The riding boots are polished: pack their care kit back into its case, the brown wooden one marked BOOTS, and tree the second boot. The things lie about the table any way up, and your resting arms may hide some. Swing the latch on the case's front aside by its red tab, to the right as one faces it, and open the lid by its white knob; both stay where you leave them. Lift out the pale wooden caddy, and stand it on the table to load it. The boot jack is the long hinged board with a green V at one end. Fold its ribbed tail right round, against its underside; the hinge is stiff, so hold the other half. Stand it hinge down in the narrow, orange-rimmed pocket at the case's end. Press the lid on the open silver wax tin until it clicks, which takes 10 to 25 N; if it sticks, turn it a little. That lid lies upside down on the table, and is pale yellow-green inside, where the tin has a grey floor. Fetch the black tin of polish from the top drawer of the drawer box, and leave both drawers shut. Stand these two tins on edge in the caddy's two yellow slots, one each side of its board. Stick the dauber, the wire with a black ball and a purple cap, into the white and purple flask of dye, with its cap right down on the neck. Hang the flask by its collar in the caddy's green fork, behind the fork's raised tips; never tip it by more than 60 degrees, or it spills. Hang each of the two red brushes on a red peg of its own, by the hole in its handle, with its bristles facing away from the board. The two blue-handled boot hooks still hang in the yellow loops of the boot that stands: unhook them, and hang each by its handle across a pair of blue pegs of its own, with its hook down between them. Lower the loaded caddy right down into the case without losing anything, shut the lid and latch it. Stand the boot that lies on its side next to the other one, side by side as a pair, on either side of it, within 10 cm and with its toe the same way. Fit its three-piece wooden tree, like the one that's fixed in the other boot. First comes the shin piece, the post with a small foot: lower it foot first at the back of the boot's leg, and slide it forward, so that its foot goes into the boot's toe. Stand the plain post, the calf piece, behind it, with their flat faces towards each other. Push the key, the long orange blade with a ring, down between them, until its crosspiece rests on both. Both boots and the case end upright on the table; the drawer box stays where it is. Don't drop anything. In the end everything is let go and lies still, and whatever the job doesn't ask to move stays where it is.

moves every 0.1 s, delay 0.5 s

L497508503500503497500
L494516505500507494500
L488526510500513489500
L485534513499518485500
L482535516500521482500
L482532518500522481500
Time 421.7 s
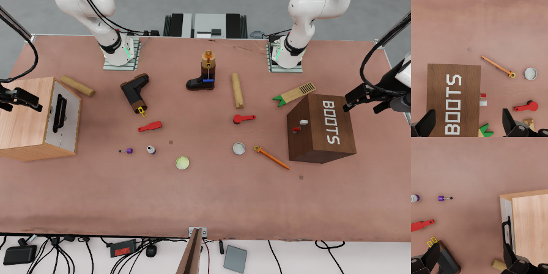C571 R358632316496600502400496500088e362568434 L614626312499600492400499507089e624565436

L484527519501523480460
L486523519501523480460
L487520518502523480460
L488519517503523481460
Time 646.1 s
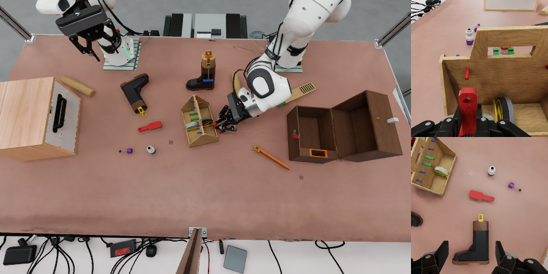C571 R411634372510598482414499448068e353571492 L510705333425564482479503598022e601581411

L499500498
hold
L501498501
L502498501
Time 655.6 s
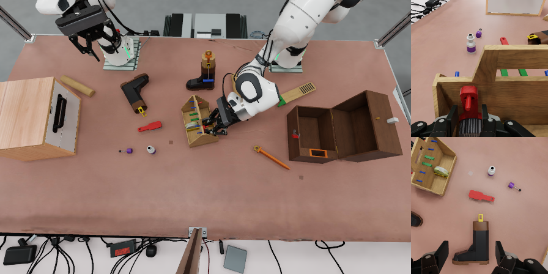C571 R411634372509598482414499448068e353570491 L499707329424563482478501597036e596587406

R510528467501480507500 L523477511
R509523473500482506500 L520481510
R509528474501481506496 L516485509
R510531474501480506500 L512488507
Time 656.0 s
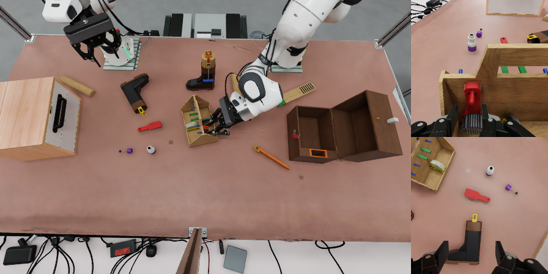C571 R411636368504598483419493441068e354568487 L501705329424563483478500597036e598586407

R509528477501481504500 L509491506
R510533477502480504500 L508492505
R510536477502479504500 L507492504
R509534479502480503500 L507492503
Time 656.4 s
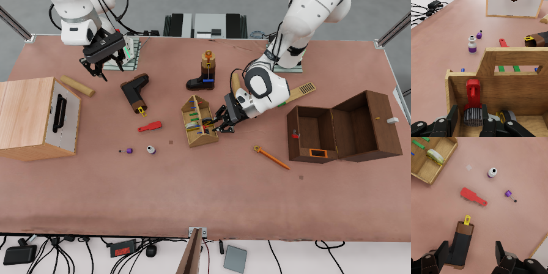C571 R413644359498599485431488429068e359565475 L506701330424563483478500597036e601581411

R510537480502480503500 L507492503
R510540481503479502500 L505493502
R510537483502480502500 L503496502
R511540485503480501500
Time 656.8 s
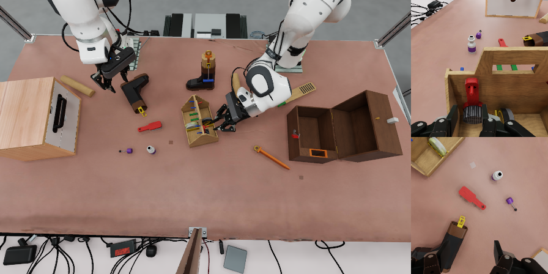C571 R415655353494599487447486416064e363564464 L507700331424563483478500598036e602580412

R512541486503480501500
R511540487503480500500 L499502499
R512542488503480500500 L499502498
R512544490503480499500 L499502498
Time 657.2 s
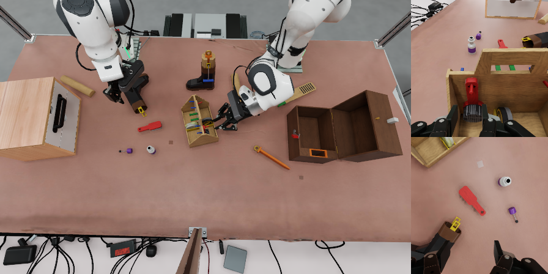C571 R418667348492599489464487408064e367564455 L509698332424562482478500598036e603579413

R513544491503480499500 L498502498
R513545493503480498500 L498502498
R514546494503480497500 L498502498
R515546495503480497500 L498502498
